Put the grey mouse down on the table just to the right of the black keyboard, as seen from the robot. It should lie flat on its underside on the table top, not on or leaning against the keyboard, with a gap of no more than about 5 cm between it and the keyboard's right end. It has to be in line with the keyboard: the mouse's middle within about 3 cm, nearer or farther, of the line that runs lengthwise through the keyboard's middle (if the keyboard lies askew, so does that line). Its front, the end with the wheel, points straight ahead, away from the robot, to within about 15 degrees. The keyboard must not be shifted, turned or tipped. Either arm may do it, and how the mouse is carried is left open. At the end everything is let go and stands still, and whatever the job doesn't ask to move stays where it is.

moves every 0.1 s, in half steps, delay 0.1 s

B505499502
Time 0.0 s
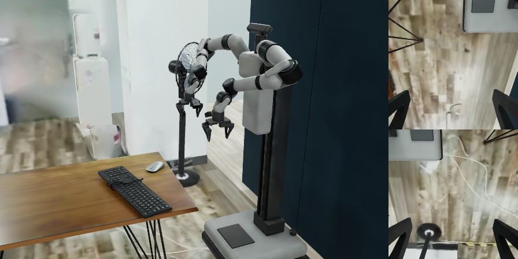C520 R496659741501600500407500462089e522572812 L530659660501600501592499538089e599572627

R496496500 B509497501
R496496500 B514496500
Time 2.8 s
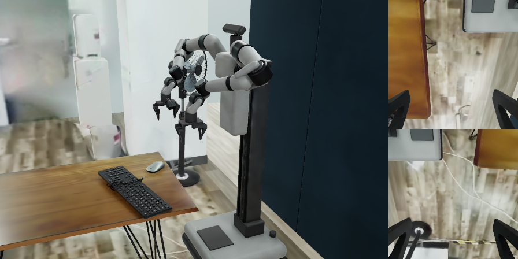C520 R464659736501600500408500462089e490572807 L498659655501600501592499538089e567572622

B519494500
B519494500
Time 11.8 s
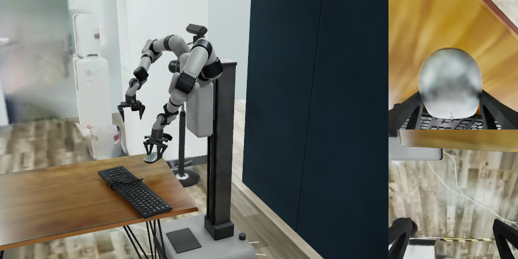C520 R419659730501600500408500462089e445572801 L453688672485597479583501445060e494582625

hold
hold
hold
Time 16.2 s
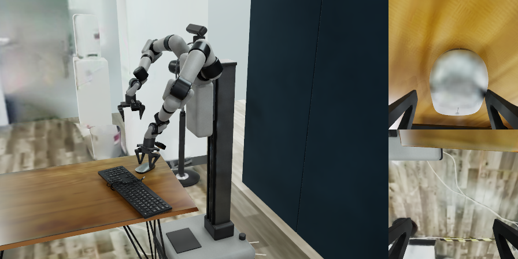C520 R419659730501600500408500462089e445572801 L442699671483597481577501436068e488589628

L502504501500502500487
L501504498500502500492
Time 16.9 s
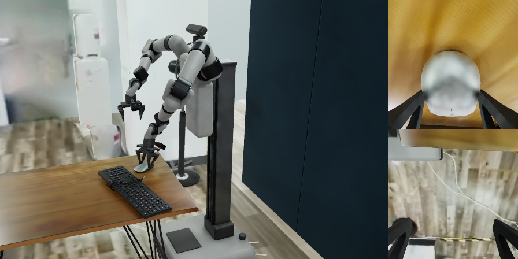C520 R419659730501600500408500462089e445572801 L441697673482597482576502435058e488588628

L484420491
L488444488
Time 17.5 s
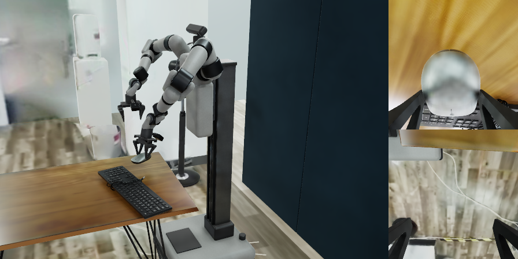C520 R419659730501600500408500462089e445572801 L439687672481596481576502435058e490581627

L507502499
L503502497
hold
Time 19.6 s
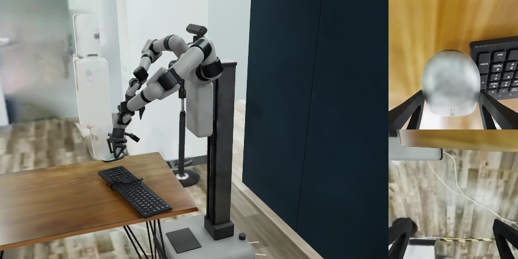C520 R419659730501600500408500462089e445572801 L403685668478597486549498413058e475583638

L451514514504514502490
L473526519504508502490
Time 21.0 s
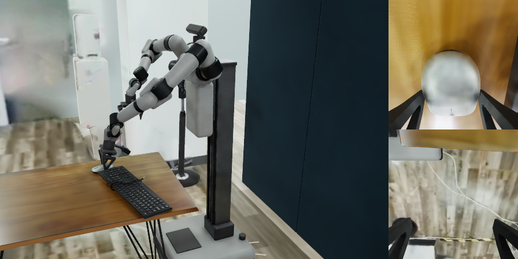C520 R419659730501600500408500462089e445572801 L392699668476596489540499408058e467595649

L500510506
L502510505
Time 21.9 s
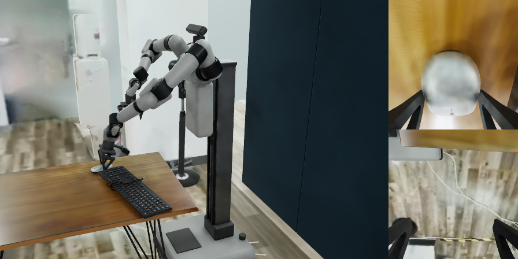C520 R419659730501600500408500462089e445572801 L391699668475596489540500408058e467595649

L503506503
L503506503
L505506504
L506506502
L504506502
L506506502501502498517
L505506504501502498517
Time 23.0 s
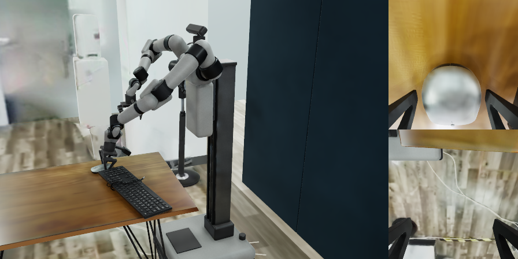C520 R419659730501600500408500462089e445572801 L392701669477597490540501408073e467597650

L496496498
L498464499
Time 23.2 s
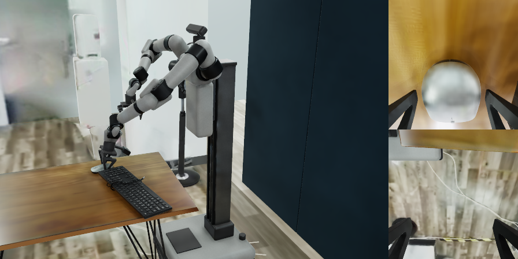C520 R419659730501600500408500462089e445572801 L392701669476597490540500408073e467596650

L498428499
L509394504
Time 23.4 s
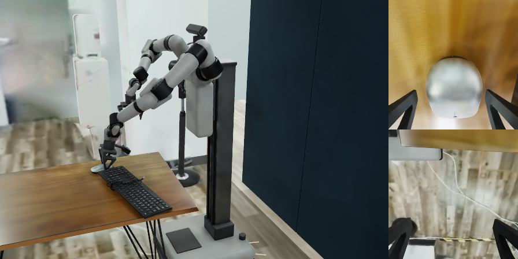C520 R419659730501600500408500462089e445572801 L392697670476597492539502408073e467594648

L526388496
L522434490
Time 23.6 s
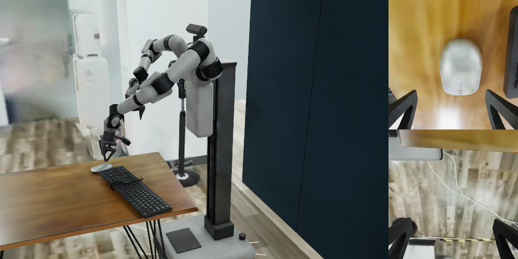C520 R419659730501600500408500462089e445572801 L393686672476597492537502407073e469587645

L503476482
L502504486
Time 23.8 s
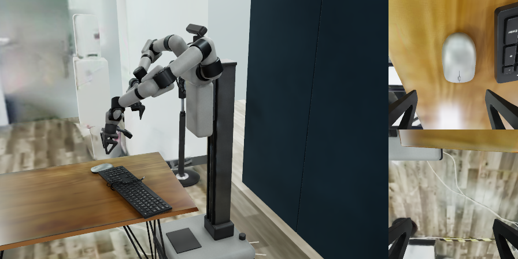C520 R419659730501600500408500462089e445572801 L395679672475597492537502407073e471581642

L504506495
L504504495
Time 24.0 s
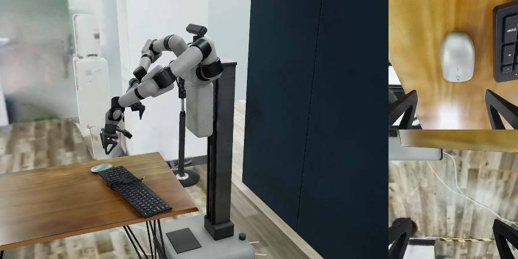C520 R419659730501600500408500462089e445572801 L395679672475597492537502407073e471581642

L503504497
hold
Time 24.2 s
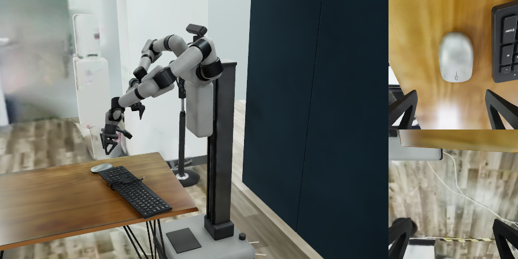C520 R419659730501600500408500462089e445572801 L395680671476597491538501407073e471581642

hold
hold
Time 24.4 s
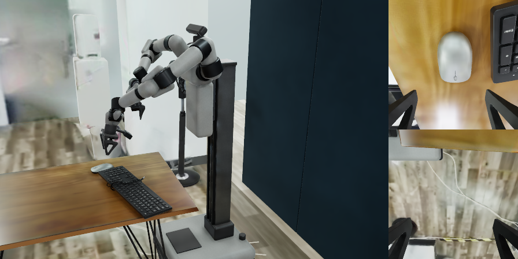C520 R419659730501600500408500462089e445572801 L395680671476597491538501408073e471581642

hold
hold
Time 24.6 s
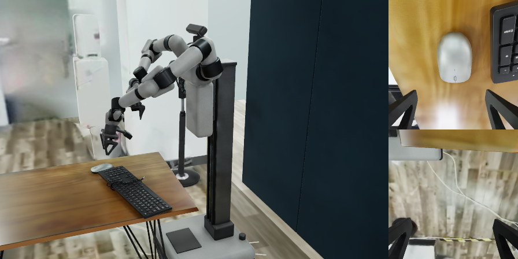C520 R419659730501600500408500462089e445572801 L395680671476597491538501408073e471581642

hold
hold
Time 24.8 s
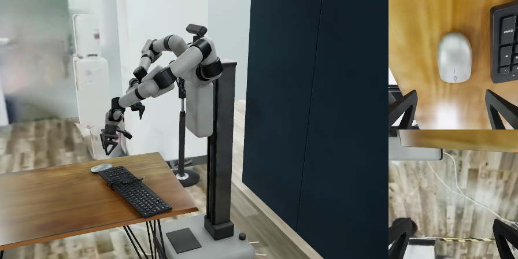C520 R419659730501600500408500462089e445572801 L395680671476597491538501408073e471581642

hold
hold
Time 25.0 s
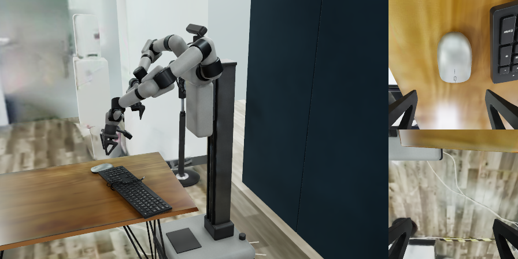C520 R419659730501600500408500462089e445572801 L395680671476597491538501408073e471581642

hold
hold
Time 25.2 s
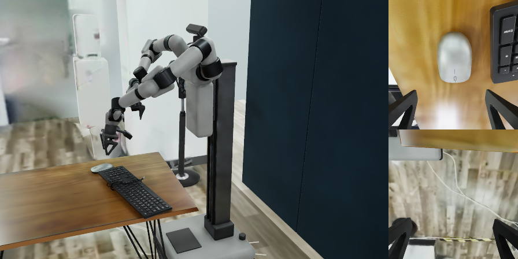C520 R419659730501600500408500462089e445572801 L395680671476597491538501408073e471581642

hold
hold
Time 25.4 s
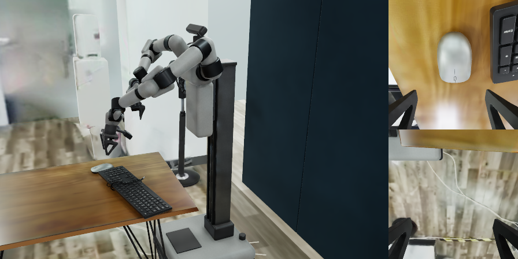C520 R419659730501600500408500462089e445572801 L395680671476597491538501408073e471581642

hold
hold
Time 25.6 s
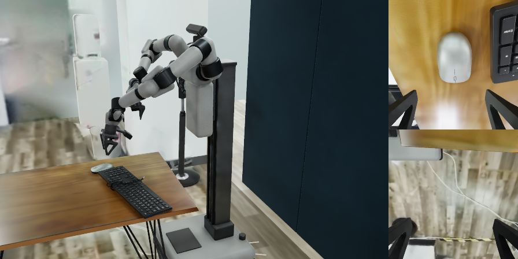C520 R419659730501600500408500462089e445572801 L395680671476597491538501408073e471581642

done
